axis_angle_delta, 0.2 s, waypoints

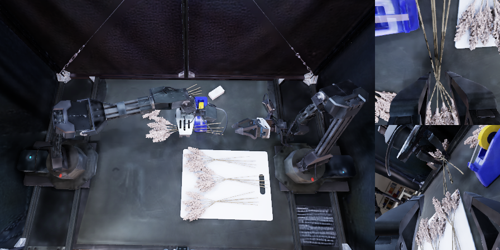R 134 -200 120, -1 100 -1, 59 0 -81, 54. L 135 5 115, -11 -3 -99, -99 -2 11, 19. Camera -168 -18 971, 34 1 -94, 2 -100 0

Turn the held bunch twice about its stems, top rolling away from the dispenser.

right rotation: 0.38 0.36 -0.85 0.2; gripper: 5.4
left position: -0.4 -1.3 1.3; rotation: -0.99 0.12 0.11 1.6; gripper: 0.0
